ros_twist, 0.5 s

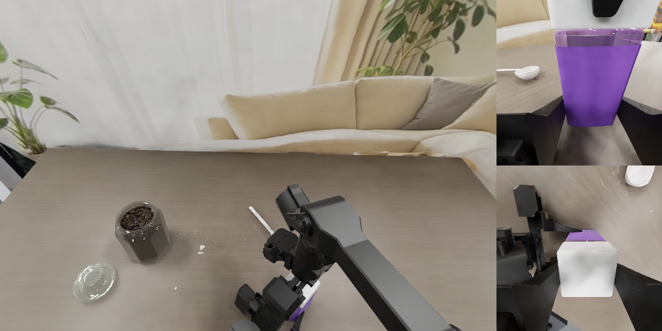R 333 -90 121, 0 0 -100, 74 -67 0, 54. L 326 -78 30, 70 -66 -26, -68 -73 0, 52. Camera 106 17 686, 72 2 -70, 5 -100 2

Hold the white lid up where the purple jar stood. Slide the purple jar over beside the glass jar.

right_twist: {linear: {x: 0.000, y: -0.003, z: 0.002}, angular: {x: -0.01, y: 0.00, z: 1.81}}
right_gripper: {position: 0.013}
left_twist: {linear: {x: 0.000, y: 0.000, z: 0.000}, angular: {x: 0.00, y: 0.00, z: 0.01}}
left_gripper: {position: 0.011}
